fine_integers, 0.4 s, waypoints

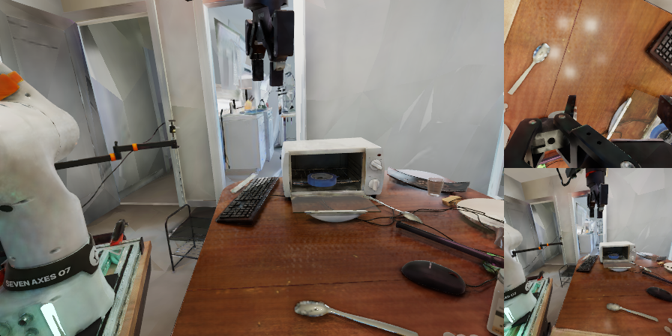R 401 -19 431, 1 17 -98, -7 98 17, 80. Camera 253 -460 407, 23 93 -28, 96 -26 -7
40063,-1866,43066,-1077,31166,2736,8043

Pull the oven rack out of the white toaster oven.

50360,4653,35007,654,30404,5823,7128
